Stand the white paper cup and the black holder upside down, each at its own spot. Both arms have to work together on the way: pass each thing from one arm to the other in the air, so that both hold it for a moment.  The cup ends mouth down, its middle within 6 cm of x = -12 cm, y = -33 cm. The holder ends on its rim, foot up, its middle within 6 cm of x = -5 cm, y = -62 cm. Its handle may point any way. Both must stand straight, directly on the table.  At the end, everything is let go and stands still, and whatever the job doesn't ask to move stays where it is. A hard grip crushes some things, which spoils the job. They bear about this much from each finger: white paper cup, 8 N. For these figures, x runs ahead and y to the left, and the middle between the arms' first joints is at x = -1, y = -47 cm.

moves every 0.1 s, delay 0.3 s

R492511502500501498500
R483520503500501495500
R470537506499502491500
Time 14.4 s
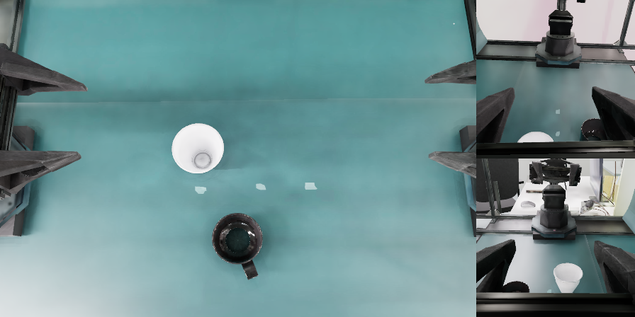C575 R543591285400499501501498600069 L460595286600505503503494400068

R463547508499502489500
R459552510499503489500
R458552510499503489500
R456548509499503491500
R455545510499502492500
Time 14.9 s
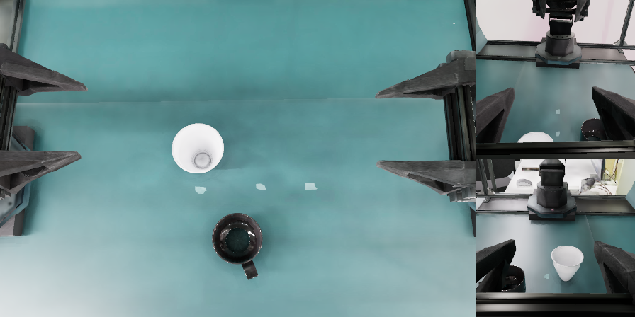C575 R533605287401511503502498600069 L460595286600505503503494400068

R455543511499502492500
R454544511499502492500
R454544510499502493500
R454543509499502494500
R460534508499502497500
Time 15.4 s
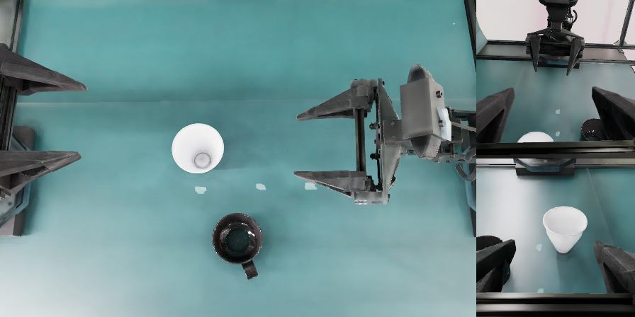C575 R515631290405530505505498600069 L460595286600505503503494400068

R467525507
R478508506
R488496505500502503500
R493490504500501503500
R495489503500501503500
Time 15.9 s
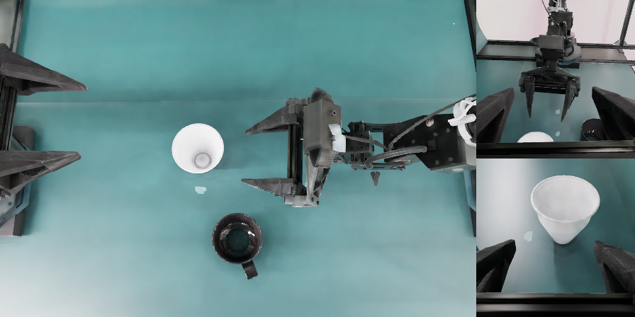C575 R499651292409541506506498600069 L460595286600505503503494400068

R496489502
R495489502
R496490502
R497491502
R499494502
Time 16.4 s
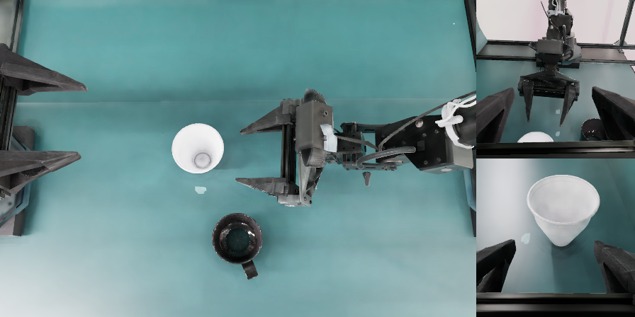C575 R498652293409540507507499600069 L460595286600505503503494400068

R500497501
R500498501
hold
hold
hold
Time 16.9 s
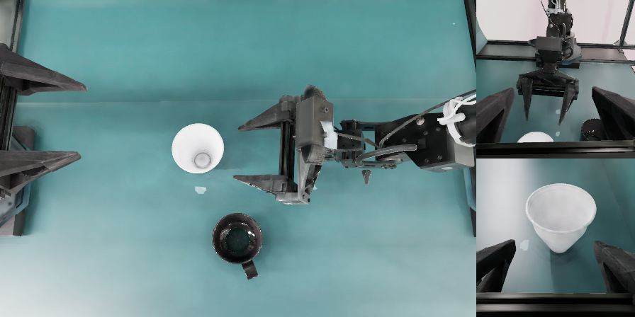C575 R497650293408539507507499600069 L460595286600505503503494400068

hold
R499503501
R498505500
R494520502
R490534504
R484538505
R479535506500501499500
R476525504
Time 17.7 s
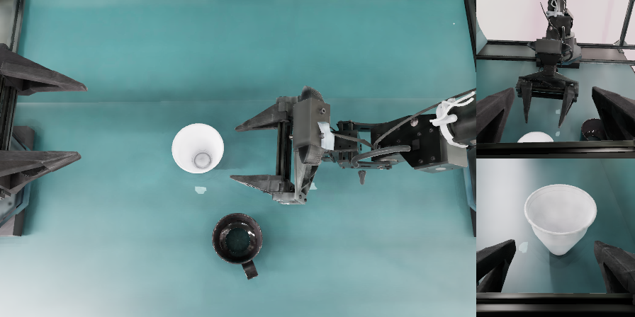C575 R495652293408537507507499600069 L460595286600505503503494400068

R476518502
R479512502
R482512501
R488509501500500499491
R492507500500500499491
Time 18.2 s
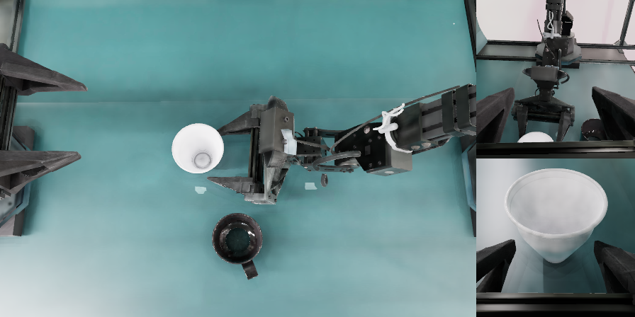C575 R485662295408537508508499600069 L460595286600505503503494400068

R497506500500500499495
R500505501
R501504499
R501504500
R501504499
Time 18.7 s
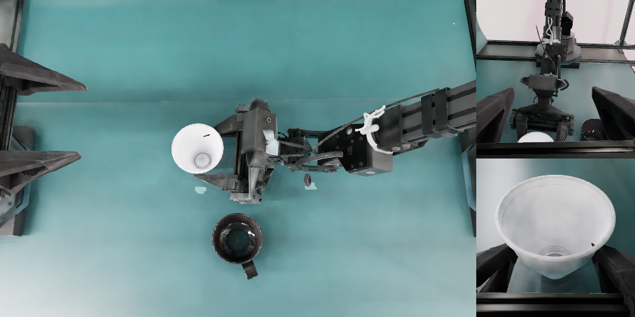C575 R481664296408537508508499600061 L460595286600505503503494400068

R501504500
R501504500
R501503499
R500502499
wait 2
R500500499500500500495
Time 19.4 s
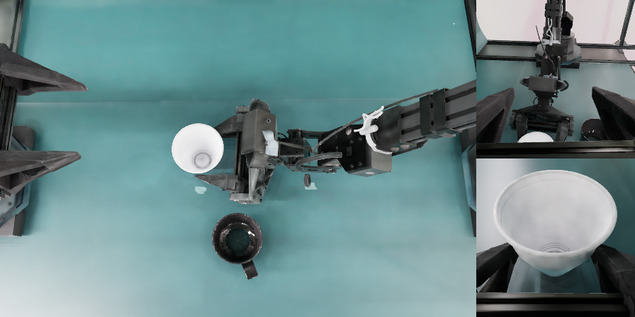C575 R481665296408538508508499600061 L460595286600505503503494400068

R500500500499500500495
R500499500500500500495
hold
hold
hold
hold
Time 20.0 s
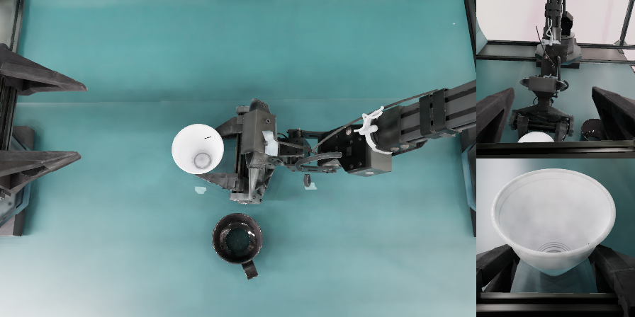C575 R481665296408538508508499600055 L460595286600505503503494400068

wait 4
R500499500500500500506
R500499500500500500506
R500499500500500500494
R500499500500500500491
R500499500500500500495
hold
hold
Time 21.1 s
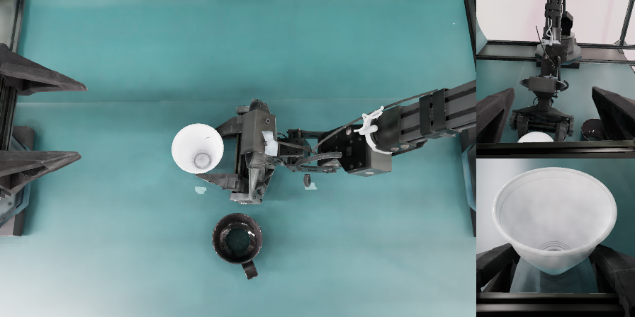C575 R481665296408539508508499600053 L460595286600505503503494400068

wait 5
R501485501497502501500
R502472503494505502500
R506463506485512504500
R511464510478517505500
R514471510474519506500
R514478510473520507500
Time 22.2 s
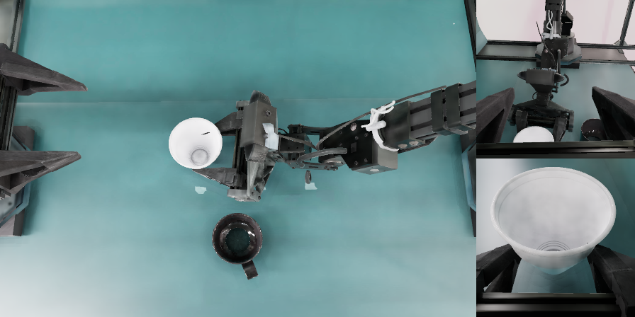C575 R481659297408537510512504599053 L460595286600505503503494400068

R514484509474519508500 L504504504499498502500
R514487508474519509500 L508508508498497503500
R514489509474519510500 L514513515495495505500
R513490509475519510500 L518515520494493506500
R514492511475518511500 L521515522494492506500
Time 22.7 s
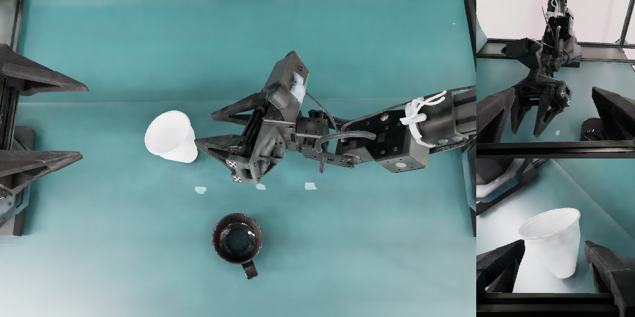C575 R485646302409533523537544582052 L460596286600507504504493400068

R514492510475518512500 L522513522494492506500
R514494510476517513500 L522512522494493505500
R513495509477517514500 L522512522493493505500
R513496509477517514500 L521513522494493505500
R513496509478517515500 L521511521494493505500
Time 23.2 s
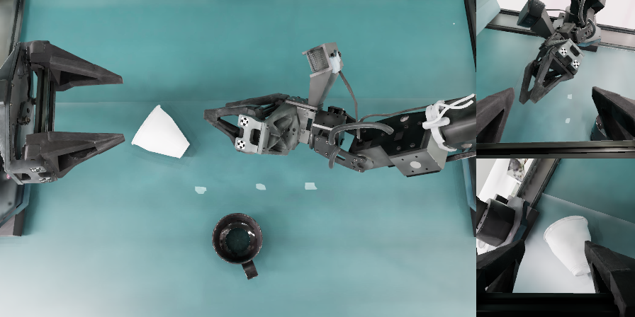C575 R490640307412529537544579543052 L468606294597519512515485402068

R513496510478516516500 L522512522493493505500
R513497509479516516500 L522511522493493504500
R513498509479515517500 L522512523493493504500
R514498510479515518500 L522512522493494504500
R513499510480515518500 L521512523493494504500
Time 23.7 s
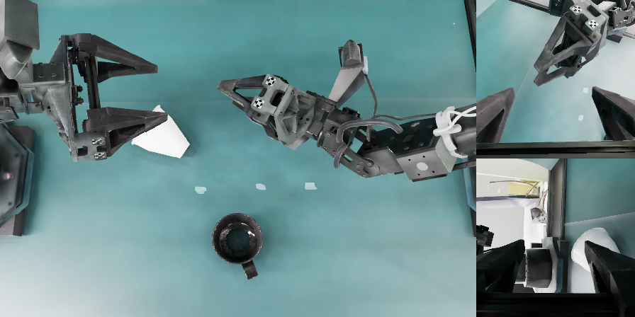C575 R495635312417523551526597499052 L477615303593531520527477407068

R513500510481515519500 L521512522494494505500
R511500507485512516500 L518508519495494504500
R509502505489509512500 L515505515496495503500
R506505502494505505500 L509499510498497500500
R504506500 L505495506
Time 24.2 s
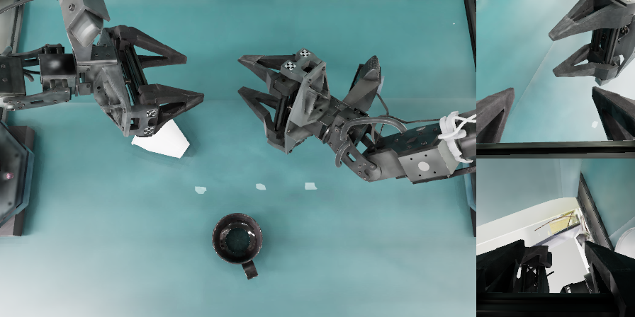C575 R499632317424518563491592463052 L485624313588542524539469413068

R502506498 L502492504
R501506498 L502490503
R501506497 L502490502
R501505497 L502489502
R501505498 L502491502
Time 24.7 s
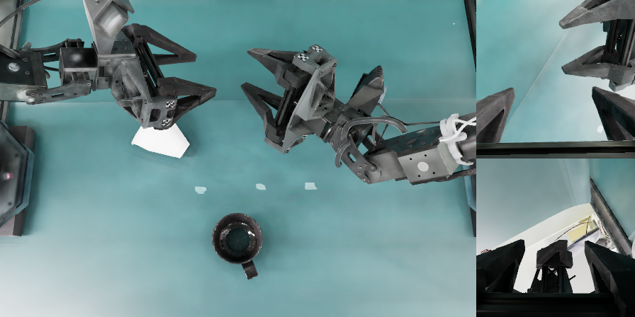C575 R501631319427517567480588456052 L488627315585546525542468415068

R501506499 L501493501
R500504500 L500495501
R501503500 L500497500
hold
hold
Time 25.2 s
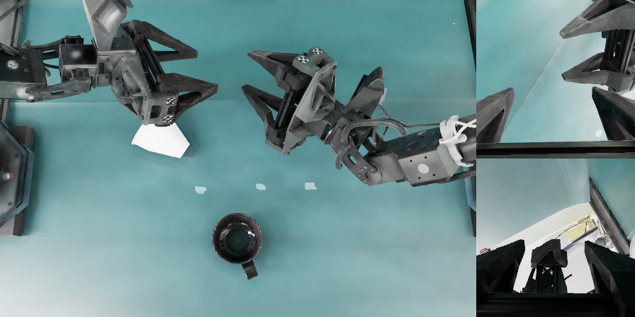C575 R501632318427517566481588457052 L488625316586544526542467416068

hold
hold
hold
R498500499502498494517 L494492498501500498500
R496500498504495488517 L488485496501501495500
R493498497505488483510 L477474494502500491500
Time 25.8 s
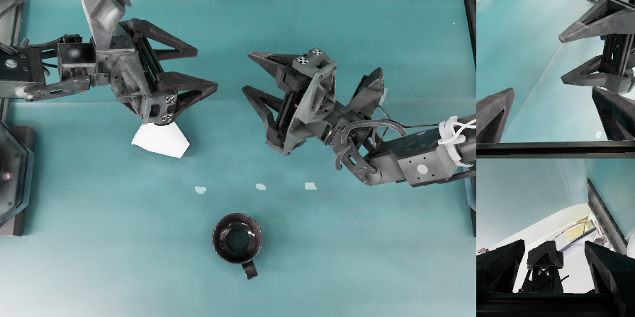C575 R501633318427517566481588457052 L488624316586544526542467415068

R490494496504483481500 L469472493503500490500
R490493498503477482500 L466469492503499488500
R490493499502474484500 L465469492503499488500
R490492499502472484500 L465471492502499489500
R491493498502471484500 L466471493502499489500
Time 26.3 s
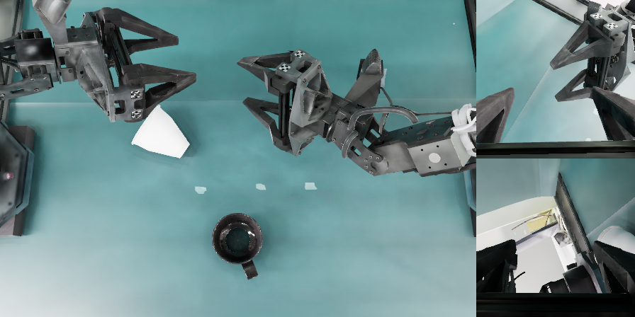C575 R499635315422531555511592463068 L482612314591531527537466414068

R488491497505473483500 L467472492503499489500
R488492498510476480500 L467473493503499490500
R486491498515480478500 L468474492502500490500
R485491497517484478500 L469475493502499490500
R485493500521488477500 L475481495503499493500
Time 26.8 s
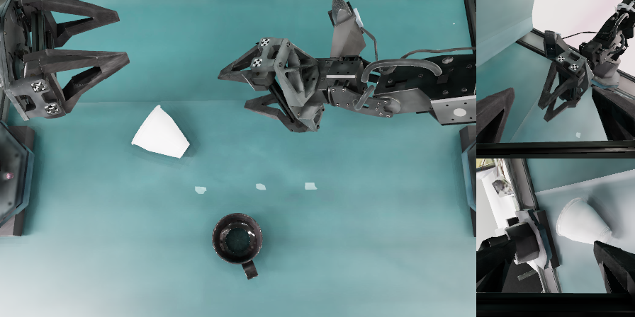C575 R496636312418553521549585479068 L467593310595508529530464412068

R485495498524491476500 L481487496502500495500
R484494496523490476500 L491499499
R483493496521488476500 L498508502
R483494497515484477500 L503513503499500504500
R483495496510481478500 L504514503499499504500
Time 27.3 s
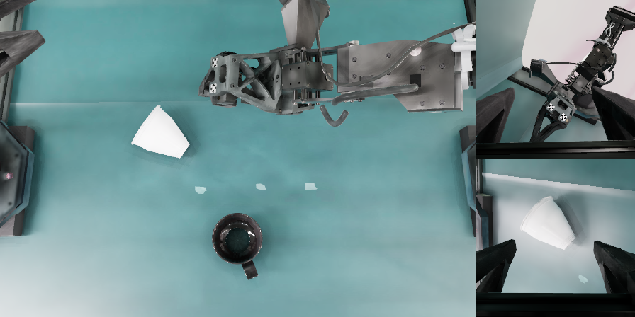C575 R491637310440576525580557518068 L453577306595488530524463410068

R482496494504479479500 L504514502498500504500
R482497493501478480500 L504513502498500504500
R480498492498477481500 L504511502498500503500
R478500492497477481500 L503508501
R475503494496477482500 L502505501
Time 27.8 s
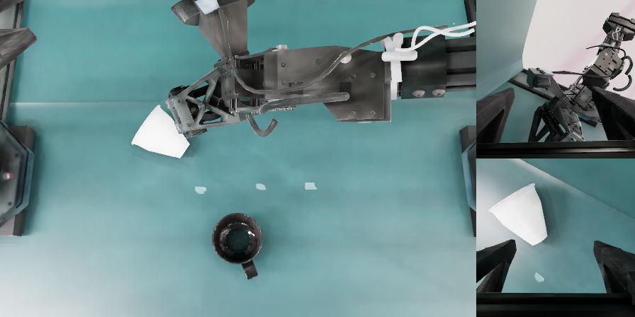C575 R485639308461589524583522551068 L453578307595489530524464410068

R472505494496477482500
R472510495496482487500
R472512495496488492500
R481503498497495498500
R490493500
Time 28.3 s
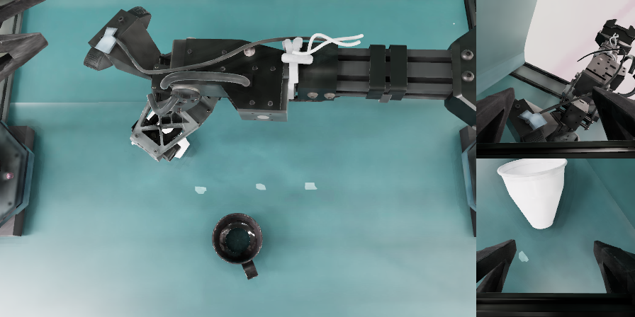C575 R475647303488599511557498582068 L454580307595492530525463411068

R495485501499501503500
R496485500499501503500
R496486501499501503500
R496486500499501503500
R497487501500501503500
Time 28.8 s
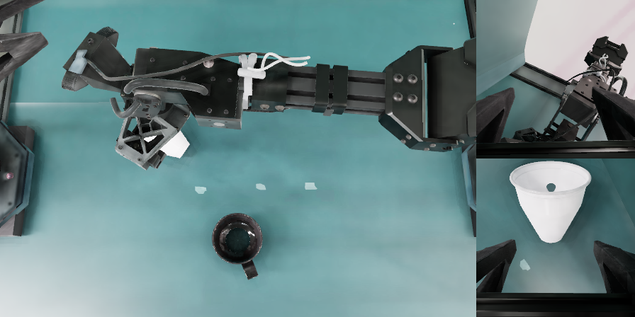C575 R471651302492599509553497585068 L454580307595492531526463411068

R499491501
R499493501
R499492502
R500493501
R500494501
R500497501
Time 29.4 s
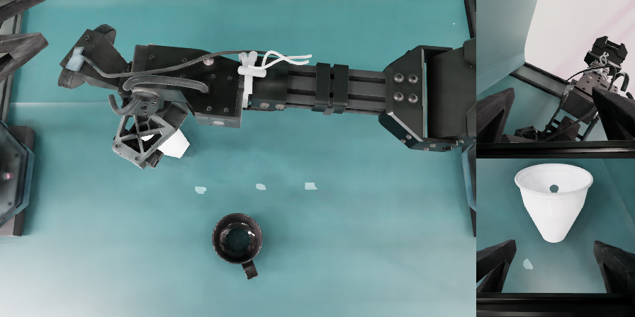C575 R470649302490599508553498585068 L454580307595492530525463411068

hold
R501502501
hold
R501502500
R501502500
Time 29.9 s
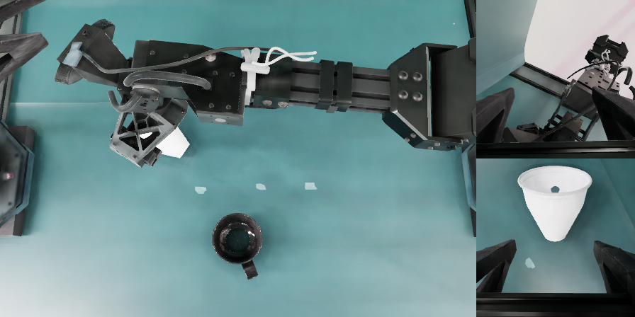C575 R470648302489599508553499585068 L454580307595492530525463411068

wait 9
R500507500
R500514499
R499525499499499499500
R498532499
R498537500
R498539501
R499534500
R500529500
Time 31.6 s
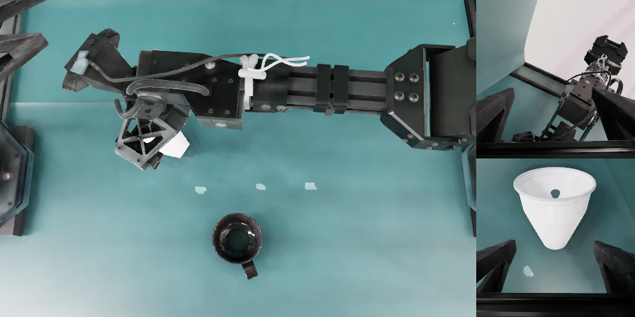C575 R470654302488599508553500585068 L454580307595492530525463411068

R500522500500499498493
R500519500500499498493
R500513500
R499509500
R500507500
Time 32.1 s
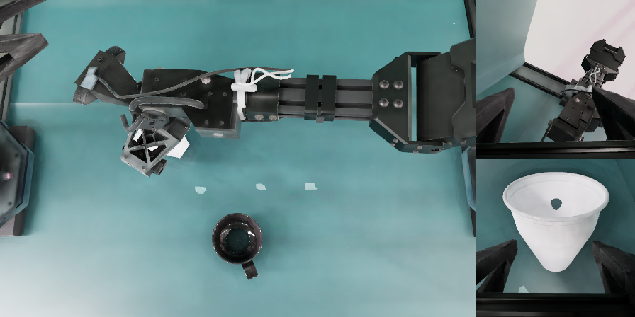C575 R469664302489599508553499585064 L454580307595492530525463411068

R500507500
R500506500
R501507500
R500506500
R500504500
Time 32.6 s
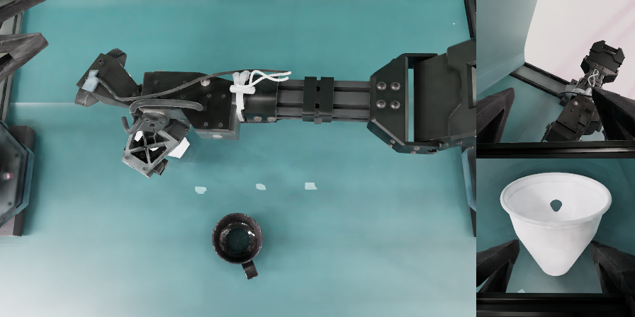C575 R469665302489599507553499585062 L454580307595492530525463411068

hold
hold
hold
hold
hold
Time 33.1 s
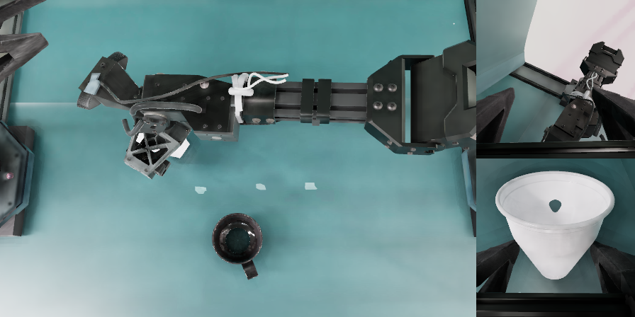C575 R469667302490599507552499585062 L454580307595492530525463411068

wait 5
R500500500500500500495
R500501500500500500495
R500501500500500500495
R500501500500500500495
R500500500500500500495
R500500499500500500495
hold
hold
